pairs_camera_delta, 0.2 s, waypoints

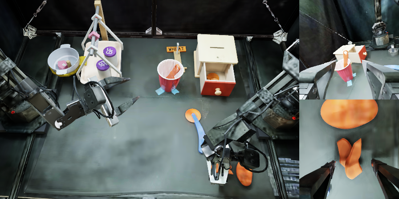R 232 230 785, 31 55 77, -20 83 -52, 62. L -55 -31 705, 87 -40 29, 46 88 -15, 54. Camera 812, 0 -52 -85

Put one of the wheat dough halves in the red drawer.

R: position x=+7 y=+3 z=+8 rotation rx=+0.3 ry=+0.6 rz=-0.5 grip=+1 | L: position x=+0 y=+0 z=+0 grip=+1
